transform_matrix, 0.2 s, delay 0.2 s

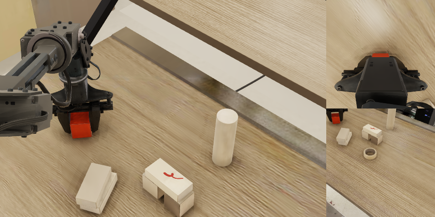R 338 267 19, 0 0 -100, 76 -66 0, 29. Camera 36 -192 576, 52 49 -70, 69 -73 0
matrix: 0.655 0.755 -0.001 0.338 0.755 -0.655 0.002 0.267 0.001 -0.002 -1.000 0.019; gripper: 0.029

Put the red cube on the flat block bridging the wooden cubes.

matrix: 0.807 0.590 0.010 0.337 0.590 -0.807 0.016 0.212 0.017 -0.007 -1.000 0.092; gripper: 0.019
